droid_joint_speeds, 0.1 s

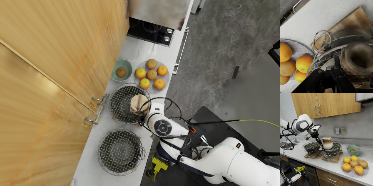R joints -3 -29 15 -155 -7 143 31, 437 59 409, 30 -13 -94, 25 97 -5, 36. Camera 353 220 1510, 18 -20 -96, -76 -65 0

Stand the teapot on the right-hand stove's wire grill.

[0.01, 0.00, -0.01, 0.00, 0.02, -0.01, -0.01, 0.93]
